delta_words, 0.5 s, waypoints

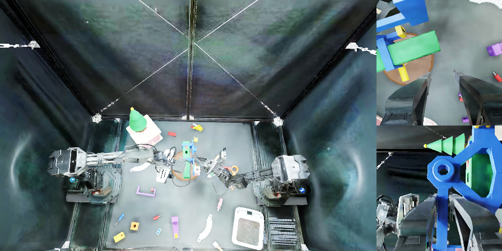R 50 1026 327, -81 -8 58, -6 100 6, 14. L -43 1030 243, 45 88 -13, -25 -2 -97, 29. Camera 1256, 2 90 44, 100 -2 0

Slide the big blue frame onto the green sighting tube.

R right 1 down 3 away 4 tipaway 0 open 15 L left 4 down 9 near 23 tipnear 2 ccw 2 tipleft 2 open 2
